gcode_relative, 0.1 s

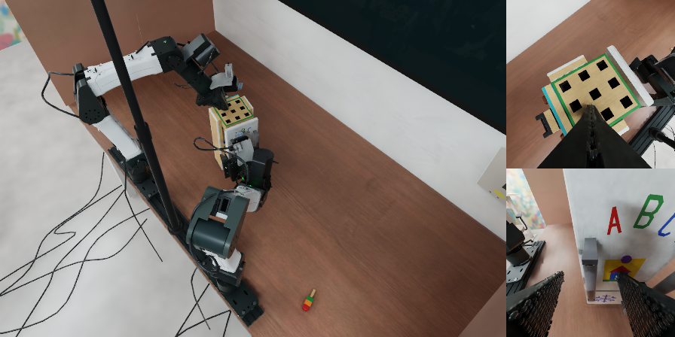R 250 26 176, 22 94 -27, 97 -23 -2, 74. L 294 118 286, 41 -39 -82, -70 -72 -1, 0. Camera -168 -549 1070, 38 44 -81, 76 -65 0

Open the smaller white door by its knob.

T1 G91 G1 X-1.4 Y-2.8 Z0.1 A0.0 B0.0 C0.0 S74.6
T2 G91 G1 X0.2 Y-0.3 Z-0.1
